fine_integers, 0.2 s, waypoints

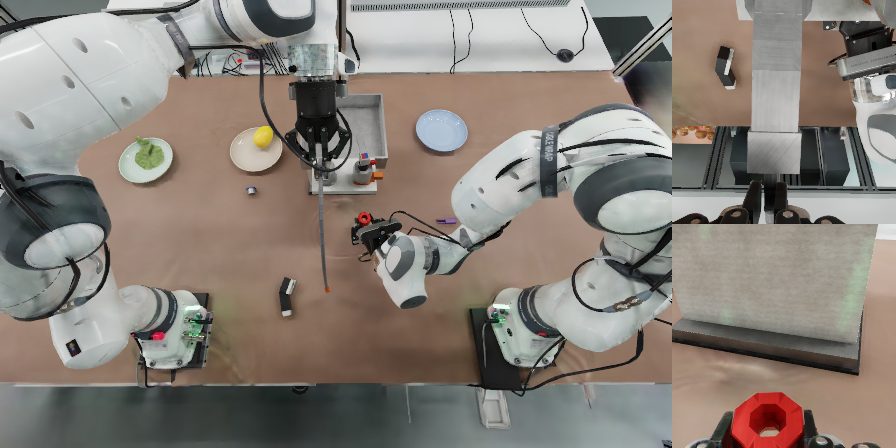R 292 -68 53, 82 27 -51, 31 -95 0, 43. L 256 55 422, -65 -1 -76, 1 -100 1, 9. Camera -54 20 937, 35 1 -94, -1 -100 -1
29201,-6756,5313,-25648,-4124,-14651,4278,25612,5483,42165,29343,144,-10888,909

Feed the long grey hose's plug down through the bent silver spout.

29200,-6761,5310,-25627,-4134,-14671,289,25981,5081,42050,29349,99,-10858,0
